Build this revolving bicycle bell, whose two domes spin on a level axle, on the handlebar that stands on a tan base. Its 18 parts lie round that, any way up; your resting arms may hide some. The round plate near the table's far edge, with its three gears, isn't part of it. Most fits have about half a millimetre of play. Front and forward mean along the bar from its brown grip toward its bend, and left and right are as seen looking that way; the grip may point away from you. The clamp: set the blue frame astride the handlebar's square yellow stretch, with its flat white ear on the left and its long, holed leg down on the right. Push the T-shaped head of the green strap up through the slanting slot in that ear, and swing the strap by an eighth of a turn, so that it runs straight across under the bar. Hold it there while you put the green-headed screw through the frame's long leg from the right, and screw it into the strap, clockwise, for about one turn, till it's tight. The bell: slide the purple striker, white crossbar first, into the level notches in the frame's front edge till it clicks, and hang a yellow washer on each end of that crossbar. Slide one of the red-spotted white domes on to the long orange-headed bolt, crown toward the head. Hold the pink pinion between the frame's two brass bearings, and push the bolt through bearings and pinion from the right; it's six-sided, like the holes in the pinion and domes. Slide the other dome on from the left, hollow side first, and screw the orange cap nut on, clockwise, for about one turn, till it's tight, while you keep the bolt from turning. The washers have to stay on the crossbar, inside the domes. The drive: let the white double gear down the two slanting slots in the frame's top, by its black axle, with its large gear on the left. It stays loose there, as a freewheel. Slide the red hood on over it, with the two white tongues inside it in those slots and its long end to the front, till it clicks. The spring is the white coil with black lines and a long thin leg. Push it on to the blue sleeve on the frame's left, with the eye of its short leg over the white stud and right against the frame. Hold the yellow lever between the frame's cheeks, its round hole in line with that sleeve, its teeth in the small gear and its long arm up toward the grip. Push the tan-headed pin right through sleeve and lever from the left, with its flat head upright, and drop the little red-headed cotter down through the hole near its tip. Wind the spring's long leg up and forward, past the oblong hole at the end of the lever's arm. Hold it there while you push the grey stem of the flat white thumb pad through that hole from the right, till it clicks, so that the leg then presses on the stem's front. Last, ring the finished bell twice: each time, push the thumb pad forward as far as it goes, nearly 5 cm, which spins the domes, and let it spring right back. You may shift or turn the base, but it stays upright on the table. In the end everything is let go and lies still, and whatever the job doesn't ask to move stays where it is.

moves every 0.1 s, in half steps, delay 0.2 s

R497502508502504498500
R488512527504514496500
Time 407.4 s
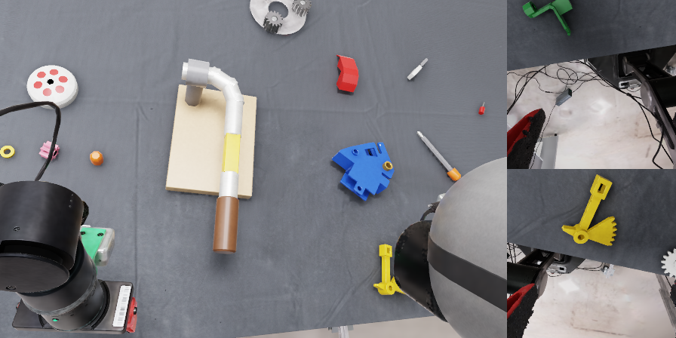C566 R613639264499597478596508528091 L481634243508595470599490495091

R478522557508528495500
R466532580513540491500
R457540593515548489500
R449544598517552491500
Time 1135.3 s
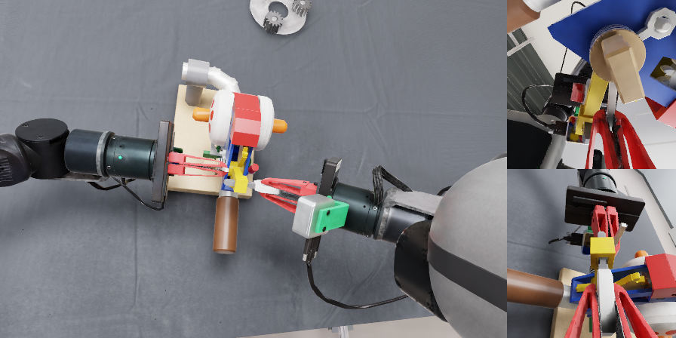C566 R531620288415542533505444583009 L521621293599487491503462593003

R494500500
R494500500
R494500502
R494500502
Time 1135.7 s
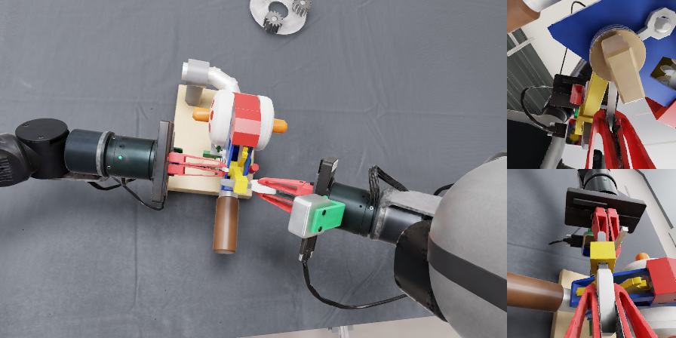C566 R530620288416542533505444583009 L521621293599487491503462593003

R494500502
R494500502
R496500500
R496500500
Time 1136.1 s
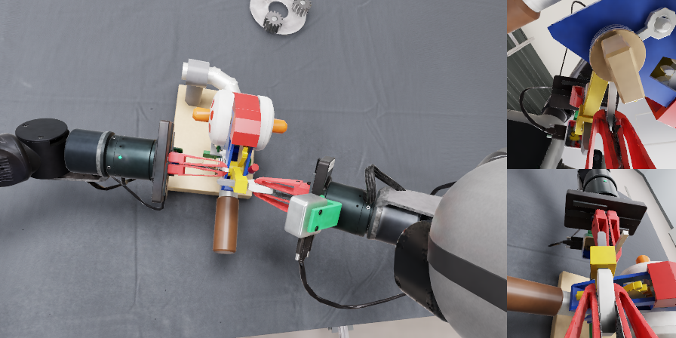C566 R529620288415542533505444583009 L521621293599487491503462593003

R494500500
R494500502
R494500500
R494500502
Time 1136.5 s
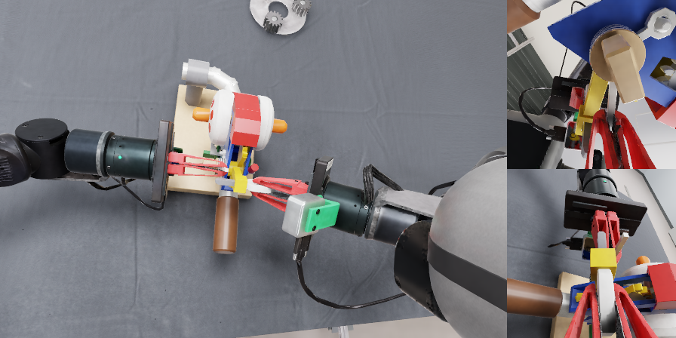C566 R528620288416542533505444583009 L521621293599487491503462593003

R494500502
R494500502
R494500500
R496500500
R496502500
R496500500
R496500500
R496500500
R496500500
R496500500
R496502500
R496502500
L500500498502500500498
R498500500 L500502496504500500498
L500502494506502500498
R498498498 L498502494508502499498
R500498498 L499502492508502499498
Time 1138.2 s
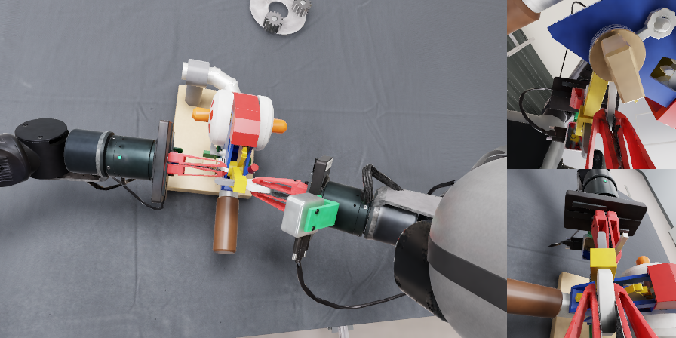C566 R528620288416542533505444583009 L521622293599487491503461592003

L499502492508500499498
R500498496500498502492 L499502490508502499498
R500500496 L499502492
L499502492506502500498
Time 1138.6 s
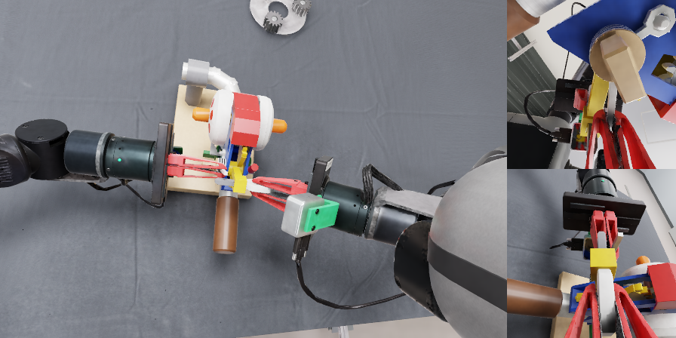C566 R528620288416542533505444583009 L521622293599487490503456590003

L499504490510502499498
L499504488514500499498
L499504490510500499498
L498504494
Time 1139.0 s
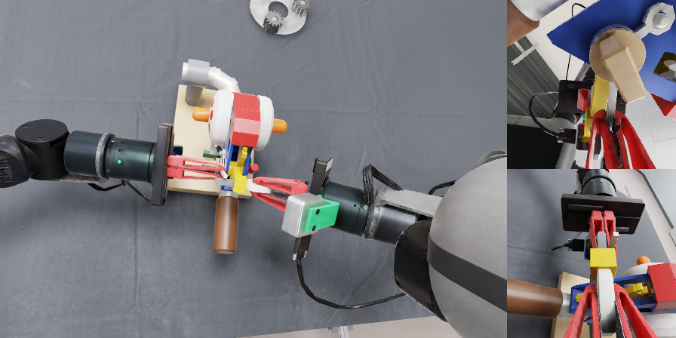C566 R528620288415542533505444583009 L521622292599487489503451587003

L498502496
L498502494
L498502494
L498502496
L498502496
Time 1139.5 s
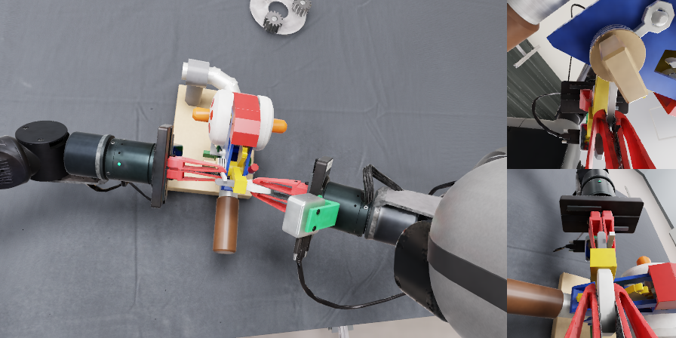C566 R528620288415542533505445583009 L521622292599487490502449586003

L498502496
L500502496
hold
R500500502500500500519 L500502500500500500515
R500502502500500500519 L500502506500498500515
R502504504500502500514 L500502506500498500511
R504506506
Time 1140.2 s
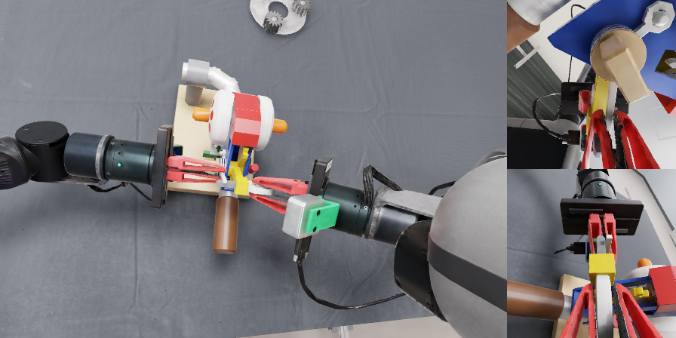C566 R528620288415541532504445583024 L521623292599487490502449586015

R504506504
R504504506
R512500503 L490498503
R518496499 L482500503
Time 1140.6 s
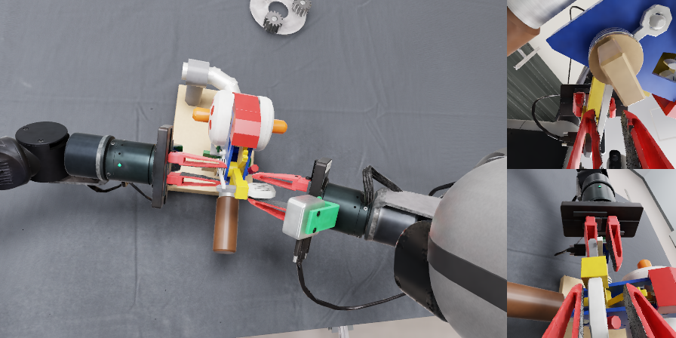C566 R528620287414541532505445583026 L521623292599488490502449586017

R520492497 L478500504
R522494498 L478500504
R522494500 L476502504
R522496500 L475502506
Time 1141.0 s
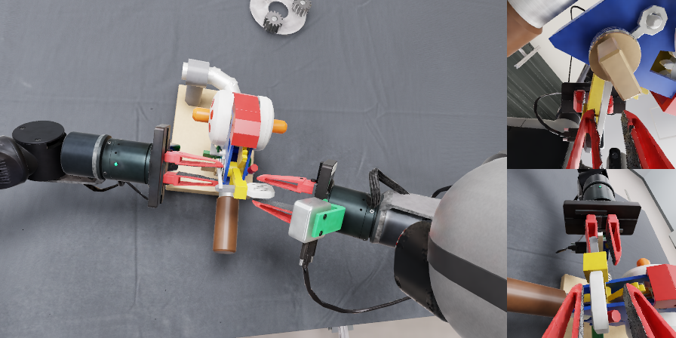C566 R530618286414541532504444583026 L519623292599487490502449586017

R518496499 L480500503
R518498499 L484500501
R516498501 L486500501
R516498501 L486500501
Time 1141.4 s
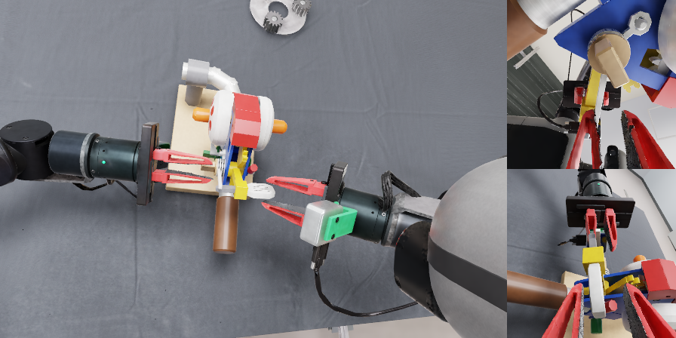C566 R533617285414540532505444583026 L515623293599487491502449586017

R514498501 L486498501
R514498499 L488498501
R514498501 L488498501
R512500501 L490498499
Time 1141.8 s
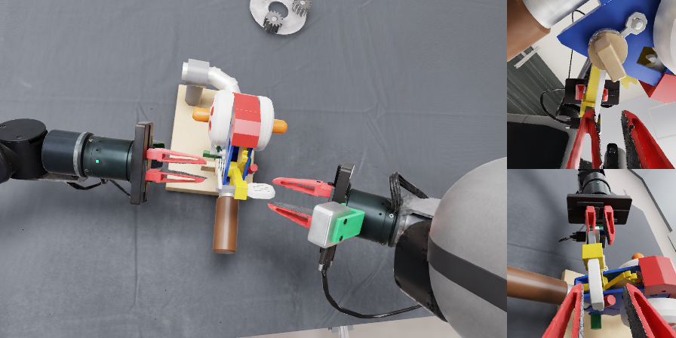C566 R534616285414540532505444583026 L513624293599487491502449586017

R508502503 L490498499
R506502502 L492498499
R506502502 L492498501
R506502502 L492498499
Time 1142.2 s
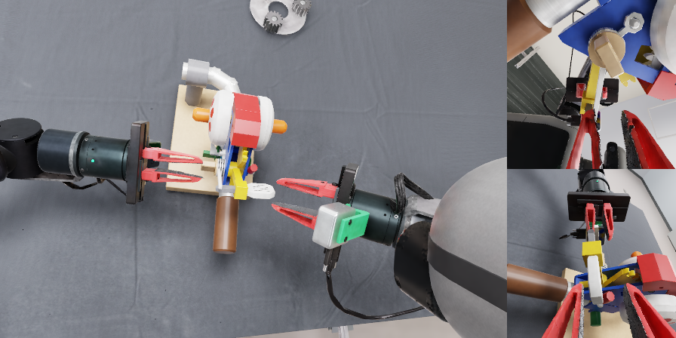C566 R535616285414540532505444583026 L512624293599487491502449586017

R504502502 L490498499
L490498499
L490500501
L492500501
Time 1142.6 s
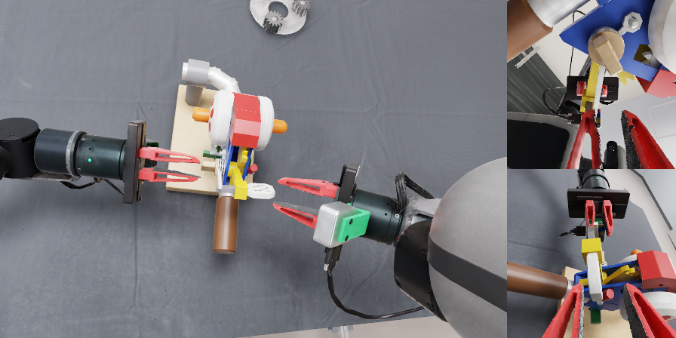C566 R536616285415541533505444583026 L511624293599487491502449586017

L492498499
L492498499
L490498499
L492498499
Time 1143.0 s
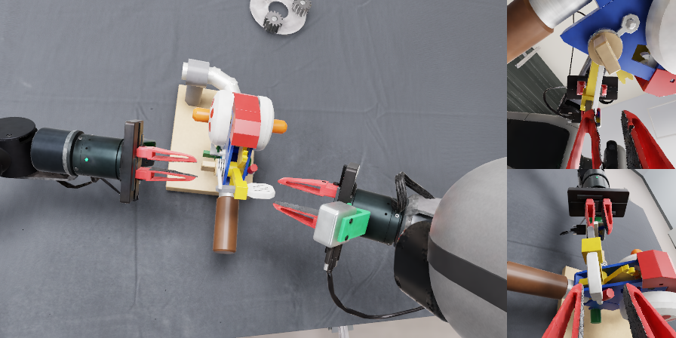C566 R536616285415541533505444583026 L510624294599487491502449586017

L494498500
L496498500
L496498500
hold
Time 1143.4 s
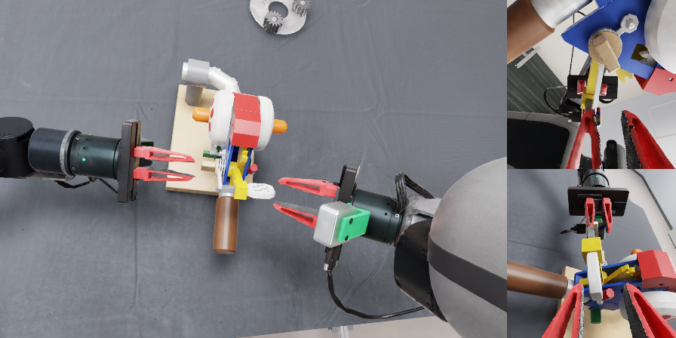C566 R536616285415541533505444583026 L509624294599487491502449586017

hold
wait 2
R498508494493504510473
R497516490488508521473
R501520490491506515487
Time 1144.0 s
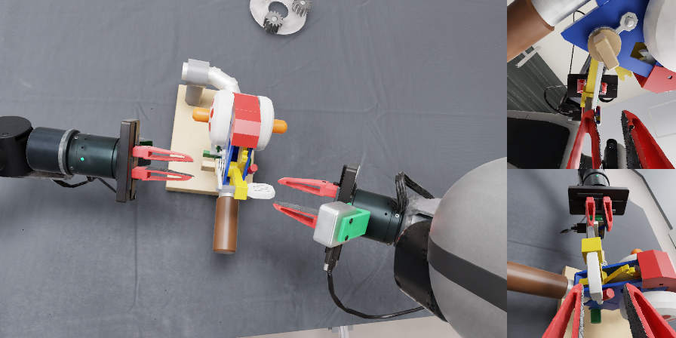C566 R535616285414539533507445583013 L509624294599487491502449586017

R505526490489508513500
R501518490489510519500
R501524488489506515500
R501524488489506513500
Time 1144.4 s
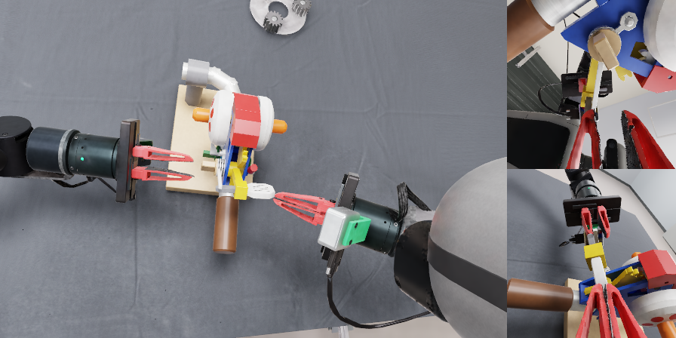C566 R535618283411529535519453586000 L509624294599487490502449586017

R503520492491508515500
R501520490491506515500
R503518492493504510500
R496512496496504506500
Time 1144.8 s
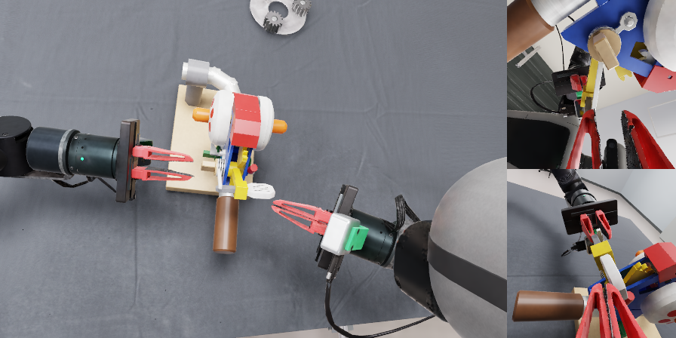C566 R535620281410521537527461588000 L509624294599487491502449586017

R492508497
R488506497498500504500
R486502497
R486500497
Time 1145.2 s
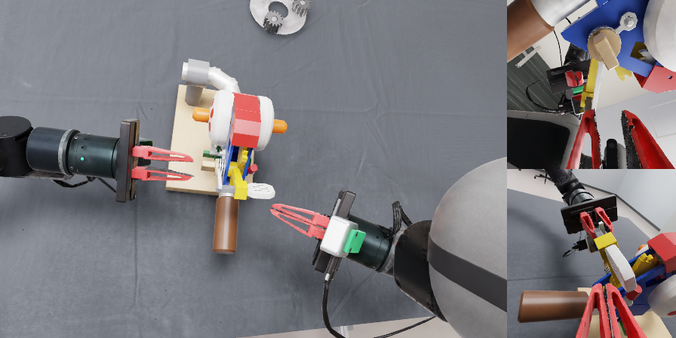C566 R535622281410520538530464588000 L509624294599487491502449586017

R486498497500500504500
R488500497
R488500497
R490500497
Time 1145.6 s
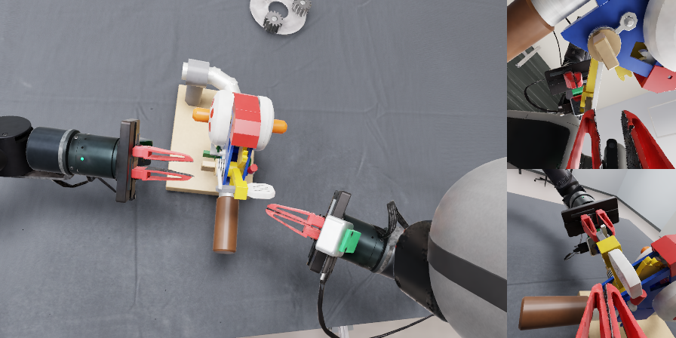C566 R533622281410519538530465589000 L509624294599487491502449586017

R490498499
R490500501
R488500501
R490500499
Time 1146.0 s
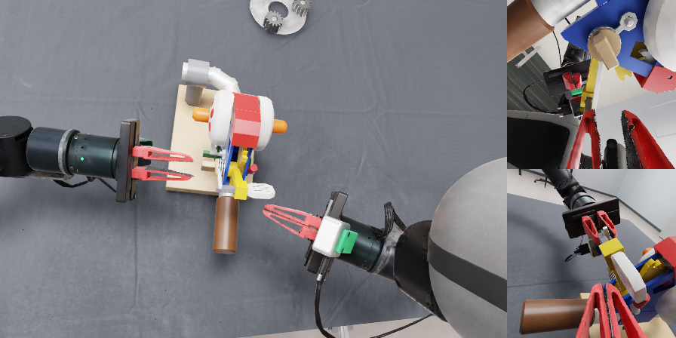C566 R532623281410519538530465589000 L509624294599487491502449586017

R490498499
R490500499
R490500499
R490500501
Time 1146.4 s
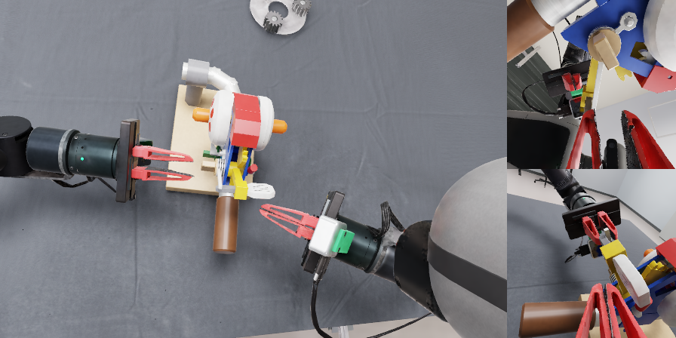C566 R531623281410519538530465589000 L509624294599487491502449586017

R490498501
R492498499
R492498497
R494500500
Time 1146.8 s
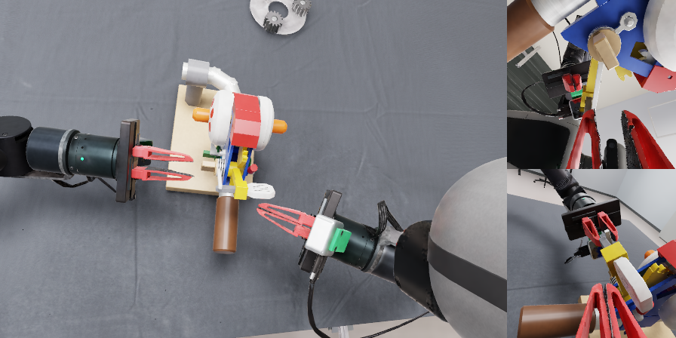C566 R531623281410519538530465589000 L509624294599487491502449586017

R494500500
R496500500
R496500498
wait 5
R499490508
R501482516
R503474520
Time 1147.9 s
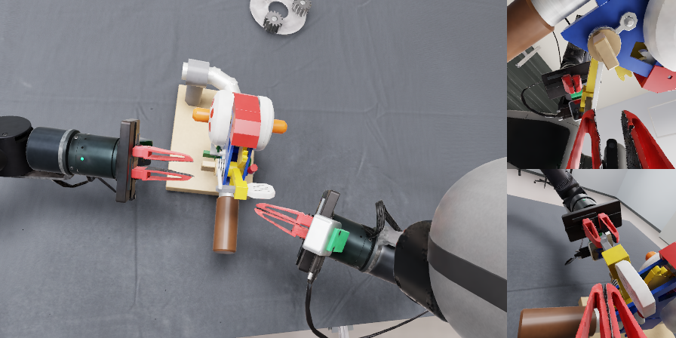C566 R530622281409519538530465589000 L509624294599487491502449586017

R505480516
R504480522
R504476528
R503474536
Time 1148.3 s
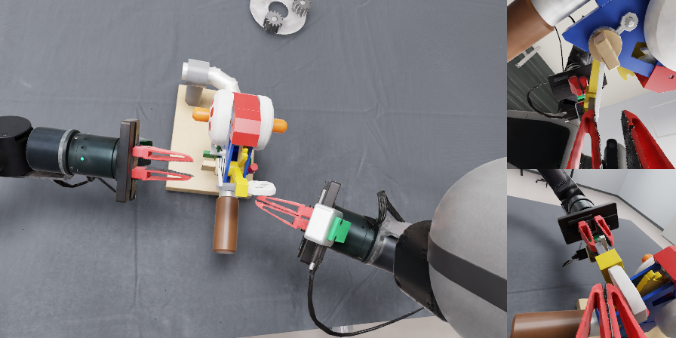C566 R530620283409520537529467590000 L509624294599487491502449586017

R506476531506502500500
R506482529506504500500
R506486527
R506488529
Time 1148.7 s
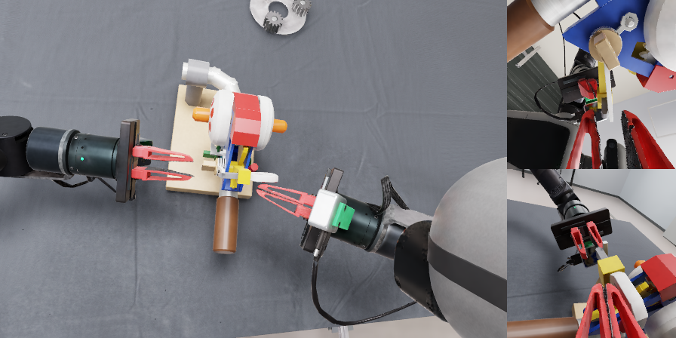C566 R529617287409519536529467590000 L509624294599487491502449586017

R506490527
R508492527
R508494525
R508496523
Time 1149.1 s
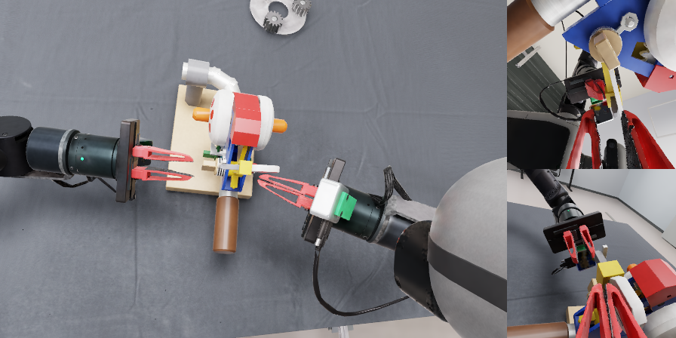C566 R529615289409519536529467590000 L509624294599487491502449586017

R508496523
R508496523
R508496525
R508498525
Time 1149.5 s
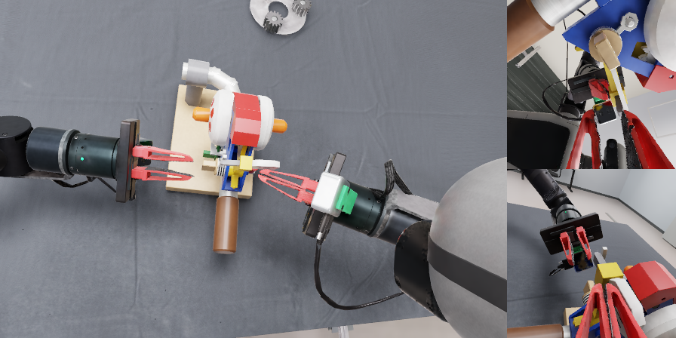C566 R529615291409519536529467590000 L509624294599487491502449586017

R508498525
R510500525
R510500523
R510500523
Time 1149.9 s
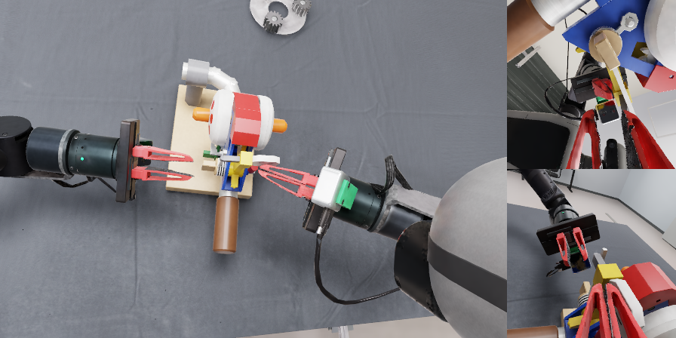C566 R529614292408518536529467590000 L509624294599487491502449586017

R508500523
R508500523
R508500523
R510500523
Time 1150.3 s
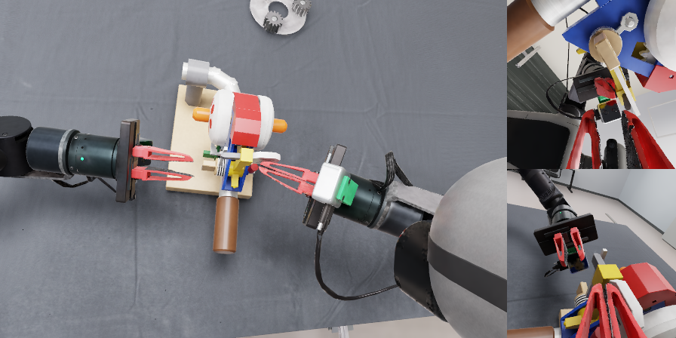C566 R529614293408518536529467590000 L509624294599487491502449586017

R510500523
R510500525504504498500
R510500525
R510500525502506498500
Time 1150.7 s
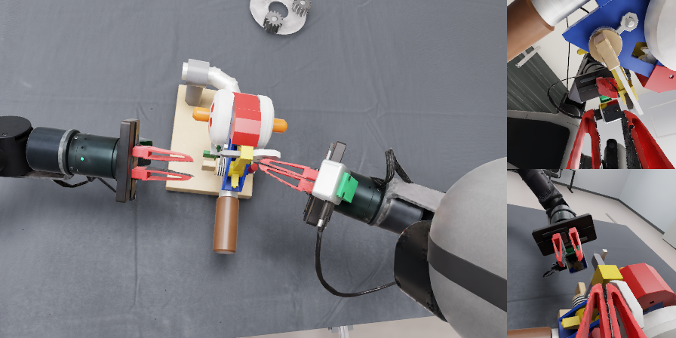C566 R529614294408518535528467590000 L509624294599487491502449586017

R510502523502506498500
R511502519502506498500
R511502519502506498500
R511502519504506496500
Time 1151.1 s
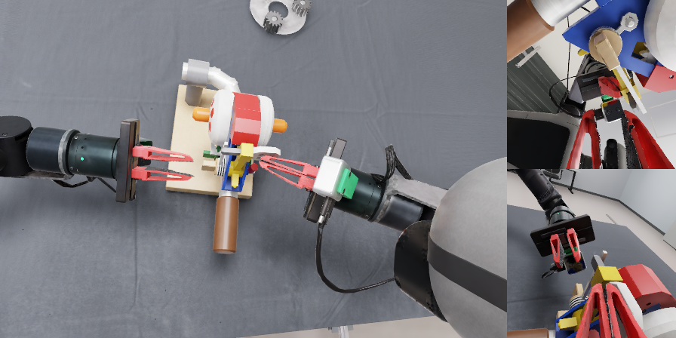C566 R529614295408518535528467590000 L509624294599487491502449586017

R511502519504506496500
R509502517502506498500
R509502515502506498500
R509502515502504498500
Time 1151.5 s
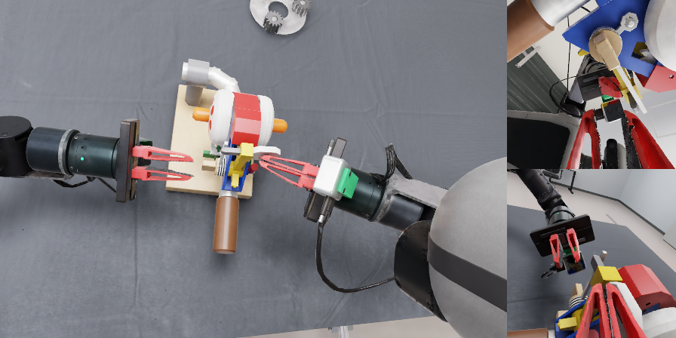C566 R529613295408518535528467590000 L509624294599487490502449586017

R507502513
R507504513
R505504510
R505504512
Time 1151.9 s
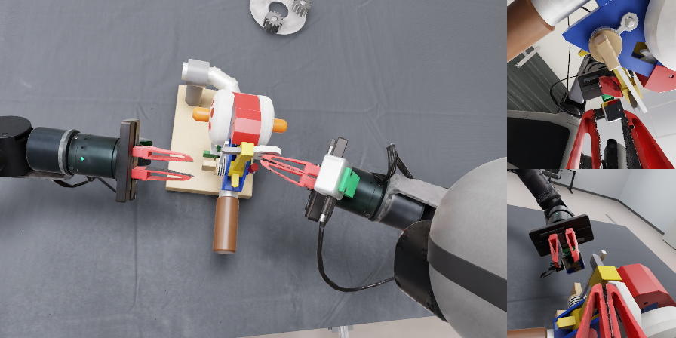C566 R530613295408518535528467590000 L509624294599487490502449586017

R505504510
R505504510
R505504510
R503504510
R503504510
R503504510
R503504510
R503504510
R503492510
R505480508502504498500
R503468508504504498500
R501462508506504498500
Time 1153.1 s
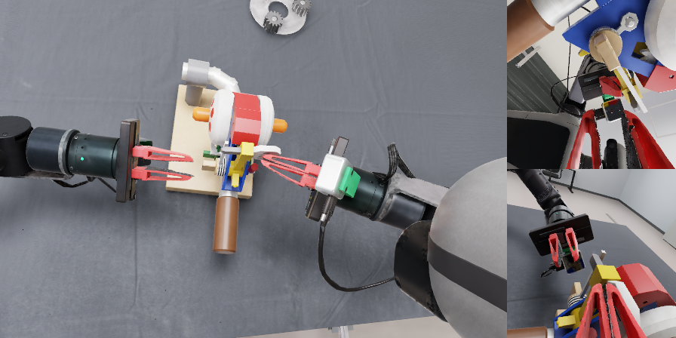C566 R530613295409519536528468590000 L509624294599487490502449586017

R496468498
R483486455496488504500
R481500438494486506500
R477508430494486506500
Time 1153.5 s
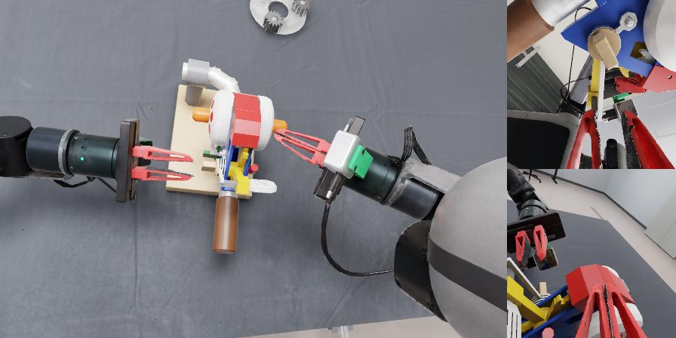C566 R533608302413519545535461585000 L509624294599487490502449586017

R477508428494486506500
R476506424492486505500
R476506424492486505500
R476504424494486506500
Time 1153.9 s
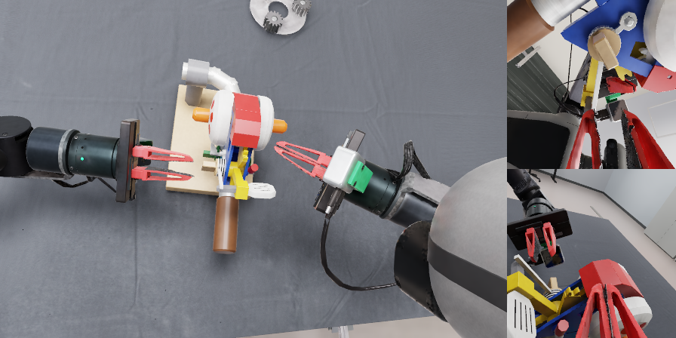C566 R534611297413520546536461585000 L509624294599487490502449586017

R475504426493486508500
R475504428491484507500
R477508428492486505500
R479506430493486508500
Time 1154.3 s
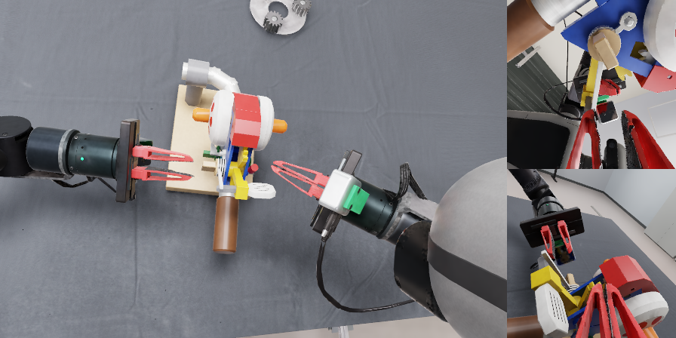C566 R533613292413520545535461585000 L509624294599487491502449586017

R477504430491486507500
R479506436491486507500
R477504438491486507500
R477508438491486507500
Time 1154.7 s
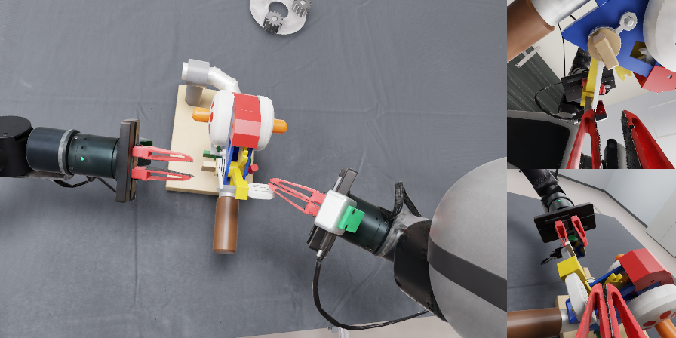C566 R533616288413520546535460584000 L509624294599487491502449586017

R477510438489486507500
R477512436488484505500
R475516434486482505500
R475516436484482505500
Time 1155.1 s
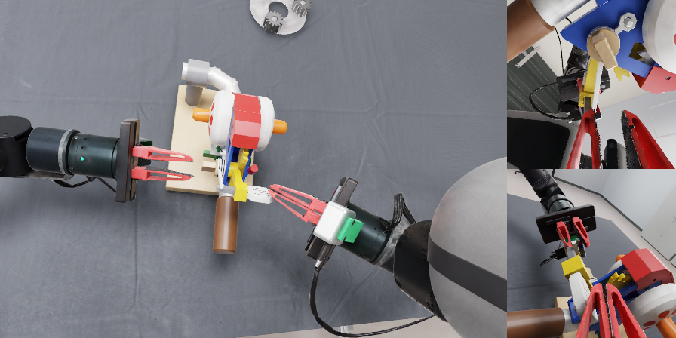C566 R533616286414517548537457582000 L509624294599487491502449586017

R476518440482482503500
R476520446480482503500
R478522450480482503500
R477524452482482503500
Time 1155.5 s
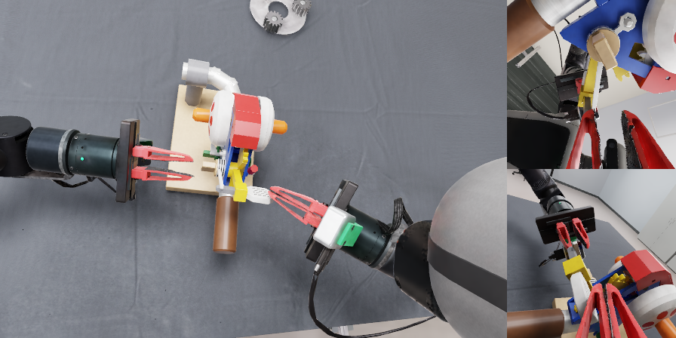C566 R533616286414515548537456582000 L509624294599487491502449586017

R479524454482484501500
R479526456480486501500
R479528458480486501500
R481528458480486501500
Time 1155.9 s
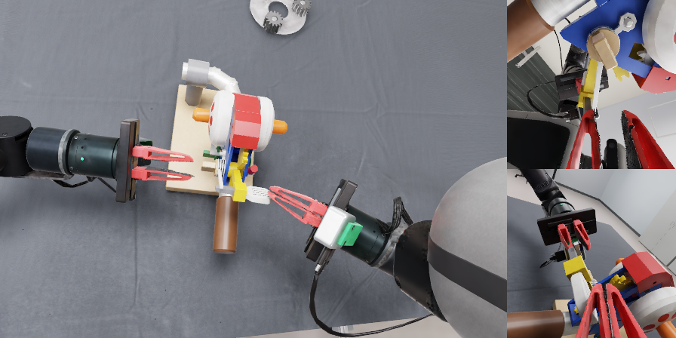C566 R533616286413514547537456582000 L509624294599487491502449586017

R481528458480486499500
R481528460482486499500
R481530460480486499500
R481530460480486499500
